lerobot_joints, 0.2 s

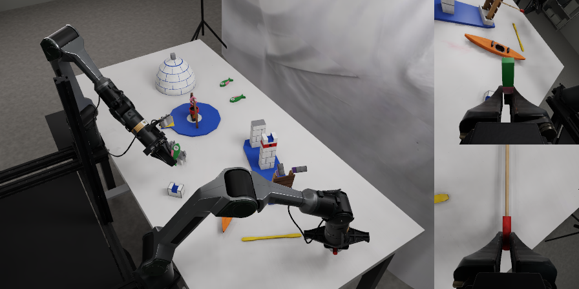R joints -41 127 -95 8 51 -79, 452 -471 55, 25 2 -97, 75 -63 18, 11. L joints -56 86 -27 21 -19 -53, 177 -16 136, 36 -73 -58, -56 -66 49, 10. Camera -127 -825 1009, 36 63 -69, 86 -50 0
{"right_j1.pos": -40.7, "right_j2.pos": 127.4, "right_j3.pos": -95.1, "right_j4.pos": 8.4, "right_j5.pos": 51.0, "right_j6.pos": -79.2, "right_grip.pos": 11, "left_j1.pos": -55.6, "left_j2.pos": 86.4, "left_j3.pos": -27.5, "left_j4.pos": 20.7, "left_j5.pos": -18.5, "left_j6.pos": -53.3, "left_grip.pos": 10}

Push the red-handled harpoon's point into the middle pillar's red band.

{"right_j1.pos": -39.8, "right_j2.pos": 107.9, "right_j3.pos": -65.5, "right_j4.pos": -12.0, "right_j5.pos": 26.9, "right_j6.pos": -67.1, "right_grip.pos": 0, "left_j1.pos": -53.9, "left_j2.pos": 98.1, "left_j3.pos": -42.8, "left_j4.pos": 32.4, "left_j5.pos": 5.3, "left_j6.pos": -66.6, "left_grip.pos": 0}
